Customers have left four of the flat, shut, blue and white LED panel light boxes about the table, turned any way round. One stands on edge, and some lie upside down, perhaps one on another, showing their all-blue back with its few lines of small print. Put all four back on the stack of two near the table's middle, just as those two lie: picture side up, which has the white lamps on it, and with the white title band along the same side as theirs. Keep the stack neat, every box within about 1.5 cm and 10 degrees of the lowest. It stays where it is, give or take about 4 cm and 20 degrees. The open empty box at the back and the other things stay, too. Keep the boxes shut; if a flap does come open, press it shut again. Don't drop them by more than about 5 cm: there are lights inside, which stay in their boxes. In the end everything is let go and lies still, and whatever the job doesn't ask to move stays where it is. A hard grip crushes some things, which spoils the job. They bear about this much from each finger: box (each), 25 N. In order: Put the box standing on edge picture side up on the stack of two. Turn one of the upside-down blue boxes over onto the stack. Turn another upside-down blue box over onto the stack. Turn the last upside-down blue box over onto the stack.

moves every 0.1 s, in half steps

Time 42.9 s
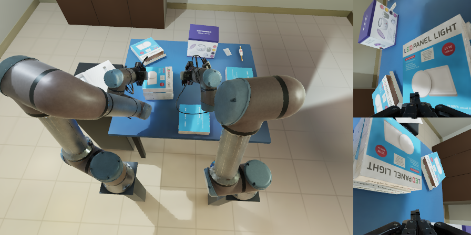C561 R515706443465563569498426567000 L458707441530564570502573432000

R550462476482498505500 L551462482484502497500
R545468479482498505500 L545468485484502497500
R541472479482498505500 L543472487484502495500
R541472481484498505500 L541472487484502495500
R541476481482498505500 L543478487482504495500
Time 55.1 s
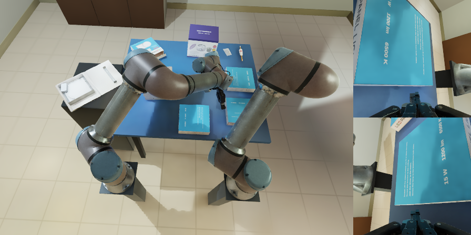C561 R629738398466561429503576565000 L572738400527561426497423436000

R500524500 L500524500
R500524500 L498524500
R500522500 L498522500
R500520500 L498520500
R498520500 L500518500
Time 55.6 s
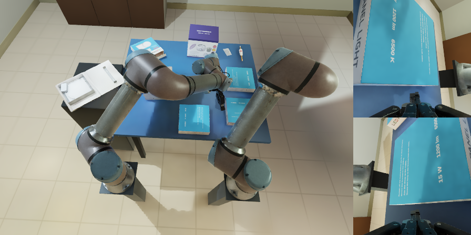C561 R629741398466561429503576565000 L572741401527561426497423436000

R496518500 L502518500
R496518500 L502518500
R494516500 L502514500
R494514500 L504514500
R492514501 L506512500
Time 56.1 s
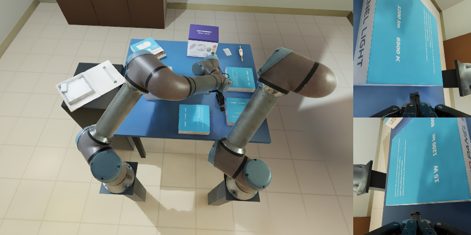C561 R628743398466561429502576565000 L573744401527561426497423436000

R492512501 L506510500
R492512501 L508508499
R492510501 L508508499
R494508500 L506506500
R494506500 L508504499
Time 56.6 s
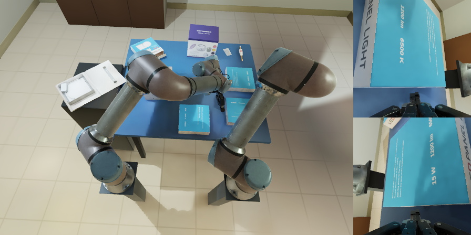C561 R628745398466561429502576565000 L573745401527561426497423436000

R492504501 L508504497
R492504501 L508502497
R490504501 L510502497
R492502501 L510500499
R492502501 L510500499
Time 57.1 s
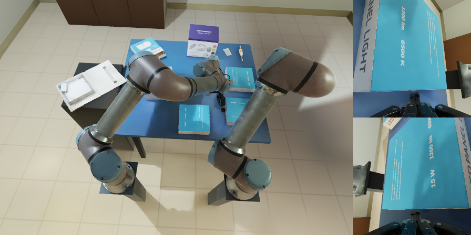C561 R626745398466561429502576564000 L574746401527561426497423436000

R492500501 L510500499
R492500501 L510500499
R492500501 L510500499
R494500502 L508500497
R494500502 L504500498
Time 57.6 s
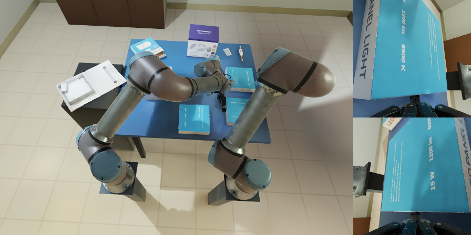C561 R626745398466561429502577564000 L576746401527561426497423436000

R496498502
R496498502
R496498502
R496498500
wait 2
R496498500 L504498498
R496498500 L504498498
R496490502 L504490498
R496482502 L504482498
R492470505 L498470500
R488458507 L492458505
R465442518 L471440514
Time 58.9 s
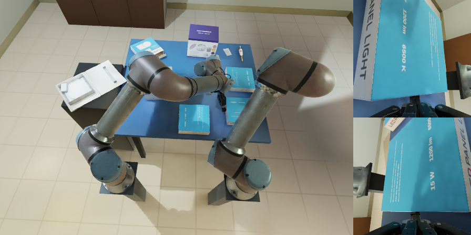C561 R625743398466561428502577564000 L575744400527561426498423436000

R444430526 L450428524
R420422534508502499500 L426420533508500497500
R404418539514502499500 L410416538514500497500
R395418543526502498500 L401414543526500496500
R389418544538500499500 L397414543536500495500
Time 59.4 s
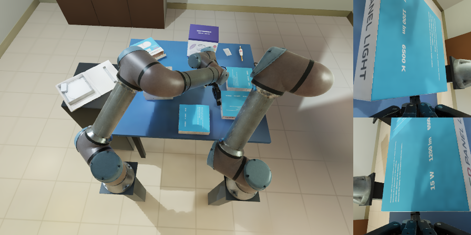C561 R614732403466565432503573568000 L564733405527565429497427432000

R391422544546500499500 L399418543548500497500
R395426541554500498500 L401422541554500496500
R399428541558500498500 L405426541558500496500
R400430539560500498500 L407428541560500496500
R402432539560500500500 L409430540562500496500
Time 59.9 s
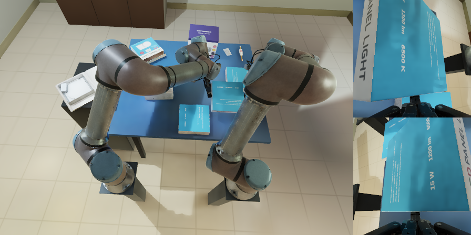C561 R599721409467581452504552585000 L549722412528581449496447415000

R402432539562500500500 L411430540562498496500
R403432541562500500500 L411430540562498496500
R403432541562500498500 L411430540562500496500
R403432541562500498500 L411430540562500496500
R403432541560500498500 L411430540562500496500
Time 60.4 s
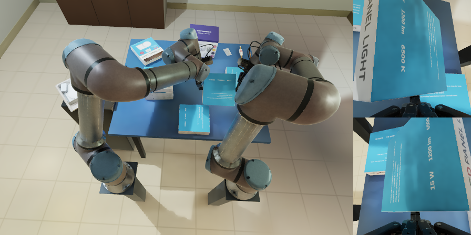C561 R585712415469593480505522597000 L535712418529593477496477403000

R403432541560500498500 L411430540562500496500
R402432539560500500500 L410428538562500496500
R402432539562500500500 L410428538562500496500
R402432539562498500500 L411428540562500496500
R403430541562498500500 L411430540562500496500
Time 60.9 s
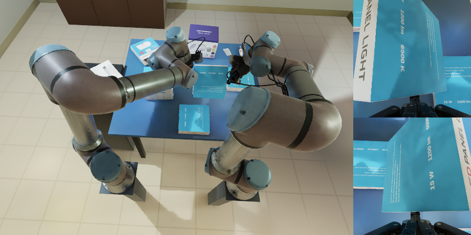C561 R571702422470595510505491599000 L521703424531595507496509400000

R403430541562498500500 L411430540562500496500
R408434538556498498500 L416434538558500496500
R416440534552500498500 L422438534552500496500
R430450527542500499500 L438448526542500497500
R443460522534500500500 L451458521534500498500
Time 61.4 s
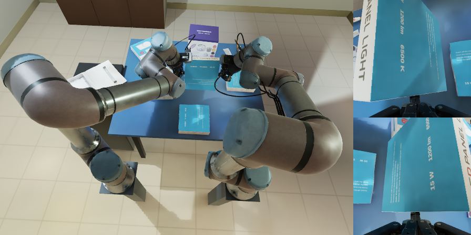C561 R559693427471589536504464593000 L509694430532589533496536407000

R461472515524500500500 L469472514524500498500
R474480508514498501500 L482480507514502499500
R484488503508498501500 L492488505508502497500
R488492501 L496492500
R492494501 L500494500
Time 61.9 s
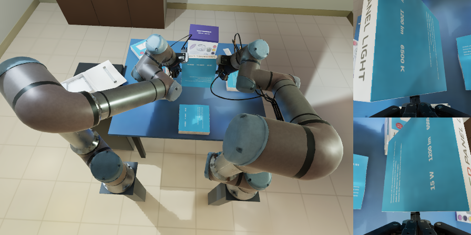C561 R556691428471586543504457590000 L506692431532586540496543410000

R494496500 L502496498
R494496500 L502496498
R494496500 L502496498
R494496500 L502496498
R486490503506500502500 L494490502506500500500
R478484508512500501500 L488484505512500499500
R467476514520500501500 L475474512520500499500
R455468519528500500500 L463466517528500498500
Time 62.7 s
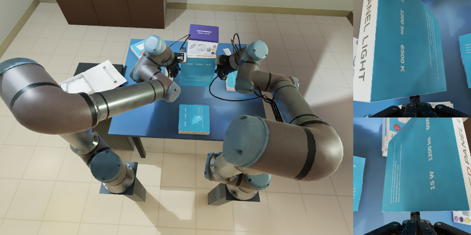C561 R554690429471584546504453588000 L504690432532584543496547412000

R451466521530498500500 L459464517530502498500
R451466519530498500500 L457462519530502498500
R453468519528498498500 L459464517530502498500
R455468517528498498500 L461466517528502498500
R459472517524498498500 L467470514526502498500
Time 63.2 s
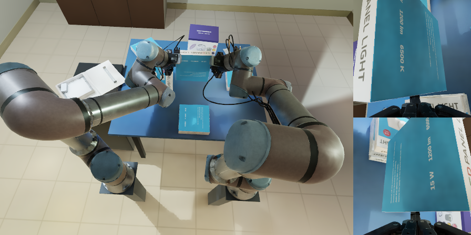C561 R547685432472576558503440580000 L497686435533577555496559420000

R459476517524496498500 L465472514526502500500
R457478517524496498500 L465476516526504500500
R455480517526496496500 L463476517526504500500
R453480519526496496500 L461478517526504500500
R459484517524496496500 L465480514524504500500
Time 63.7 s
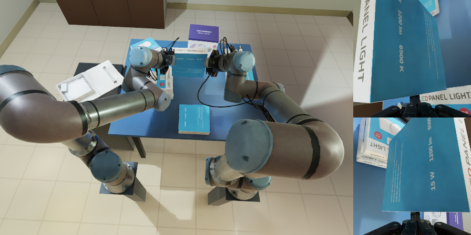C561 R542682435473569567501430572000 L492682438533569564495570428000

R457488517524496496500 L465484514524504500500
R457492517524496496500 L463490515524504502500
R453494517524496496500 L461494517524504502500
R451496519526496496500 L459498519526504502500
R457496517522496496500 L465498516522504502500
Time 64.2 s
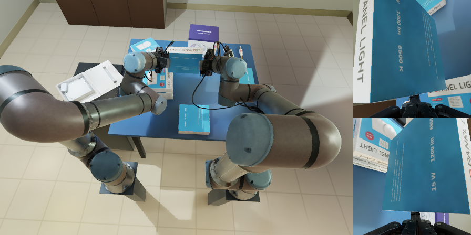C561 R536681438473561575498422563000 L486681441533561572493578438000

R457502517524496496500 L465502516524504502500
R457506517524496496500 L465506514524504502500
R455510517524496496500 L463510517524504502500
R453512517526496496500 L461512517526504502500
R457510515522496496500 L465510514522504502500
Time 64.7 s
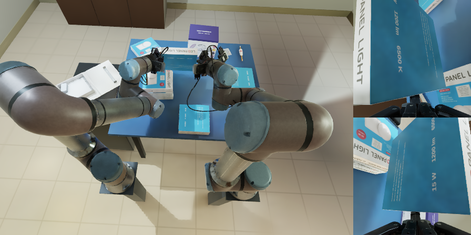C561 R530682441473552581496415552000 L480682443534552579491585448000

R457512515524496496500 L465512514524504502500
R457512517524496496500 L465514514524504502500
R457514517524496494500 L465516514524504502500
R455516517526496494500 L463516515524504502500
R459514517524496494500 L467516512524502502500
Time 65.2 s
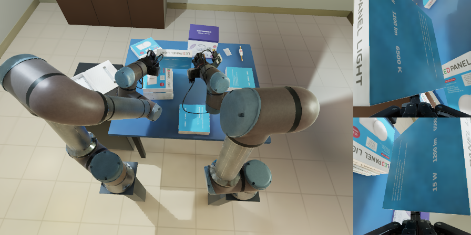C561 R524684443473542587493409542000 L474684446534542584489591459000

R457514519522496494500 L465516512522502502500
R457514519522496494500 L465516514520502503500
R455514519520496495500 L465518514520502503500
R455516519520496495500 L463518515518504503500
R455516519520496495500 L463518515518504505500
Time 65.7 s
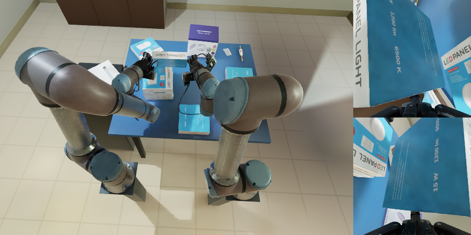C561 R518687446473533590489406532000 L468687449534533588487594469000

R455516519520498495500 L463518515518504505500
R461514515516498497500 L469516512516504503500
R459514515514498497500 L469516512514502503500
R459514515510498497500 L469516514510502501500
R457516517508498497500 L465516514508502501500
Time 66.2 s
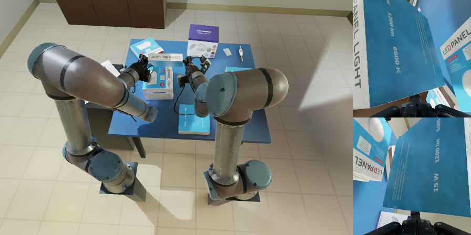C561 R513689449473527593487404524000 L463690451534527590485596476000

R455518517508498497500 L465516516508502501500
R455518517508498497500 L463518517508502503500
R455518519508498497500 L463518517508502503500
R453518519508498495500 L463518517508502503500
R455518517506498496500 L465516514506502504500
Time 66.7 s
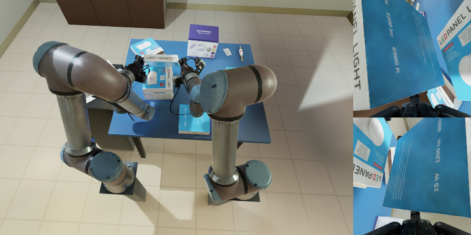C561 R507693451473524593485403521000 L456693454534525591483597480000

R457520517 L465520514
R459524515 L467522514
R459526515 L469524514
R461526515 L471524512
R471530510 L478530508
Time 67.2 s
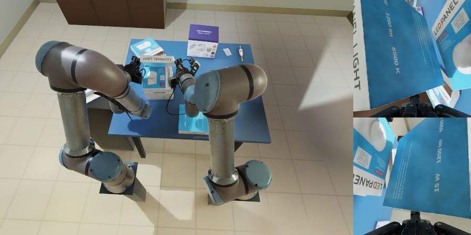C561 R501696454473523594484403520000 L451697456534524591482597481000

R478536504 L486534501
R486530501 L494530498
R489528489496498502500 L497528488498502498500
R492526478494498502500 L500526478494502498500
R494526470490498503500 L502526468490502499500
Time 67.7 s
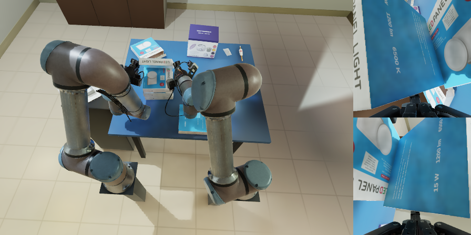C561 R500701453473524593484403520000 L449701456534524591482597481000

R493528464488498501500 L501528464488502499500
R493528464480498501500 L501530462480502499500
R494528466476500502500 L503530464476502500500
R494528468470500502500 L504530466470502500500
R494524474474500502500 L504524472474502502500
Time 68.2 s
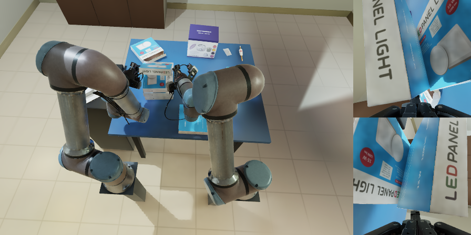C561 R499706448473534590485406531000 L449706451534534588482594471000

R496524478474500502500 L504524478474502502500
R497524482476498502500 L503524482476500502500
R497524486476498502500 L503526486476500500500
R497524488476498502500 L503524486476500500500
R497522490478498502500 L503524488478502500500
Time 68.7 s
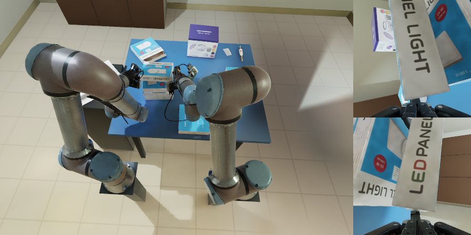C561 R499710446473545585485411543000 L449710448534545583482589458000

R495518492482500501500 L503518490482502499500
R496516494486500501500 L503516492486502499500
R496514496488500501500 L504514496488500499500
R496512498490498501500 L504512496490500501500
R496512498490498501500 L502512498490500501500
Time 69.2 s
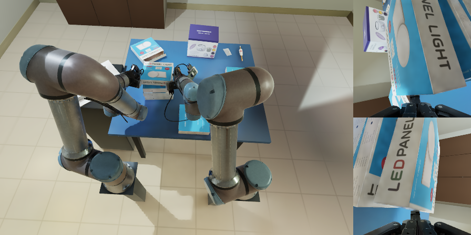C561 R499713445473552581486414550000 L449713447534552578482585451000

R496510500492498501500 L502510498492500501500
R496508500492500503500 L502510498492502501500
R496506502494500502500 L502508498494502498500
R496504502494500502500 L504508498494502498500
R496504502 L504506498
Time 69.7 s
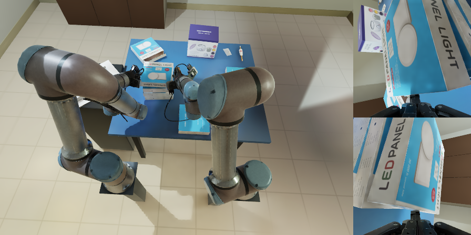C561 R499715444473555579486417553000 L449716447534555576481583448000

R496502502494498500500 L504506498494500498500
R496502502 L504506498
R496502502 L502504498
R496502502496498500500 L502504500496500500500
R496502500496500500500 L504504500496502500500
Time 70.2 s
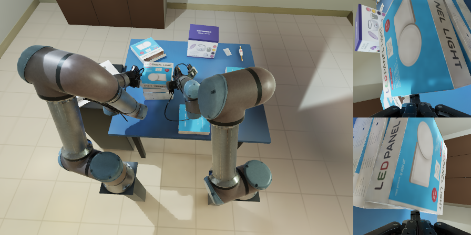C561 R499717444472557577486418556000 L449717447534557575482582445000

R496502500496500502500 L504504500494502500500
R496502500496500502500 L504504498
R496502500494500502500 L504506498
R496504500 L502506498496500500500
R496502502 L502504498
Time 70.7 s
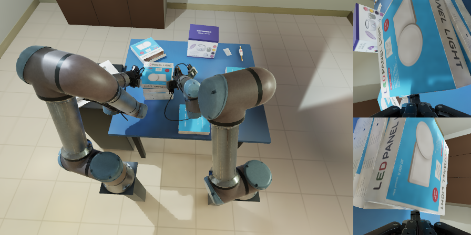C561 R499717444472559576486419558000 L449718447534559573481580444000

R496500502 L502502498
R496498502
R496498502
R496496500 L504498500
R496496500 L504498500
R496496500 L504498500
R498496500 L504498500
R498496500498498500500 L504498498496502498500
R498496500494498500500 L504498498494502498500
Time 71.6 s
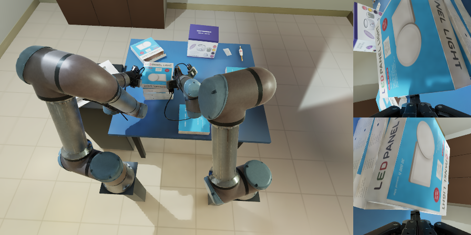C561 R499718444472560575486420559000 L449718447533560573481580443000

R496496500484498501500 L504498498482502499500
R496496500472498502500 L504496496472502500500
R496496500462500503500 L504496496462500501500
R496494498452500503500 L504494496454500501500
R496494498448500504500 L504494496448500502500
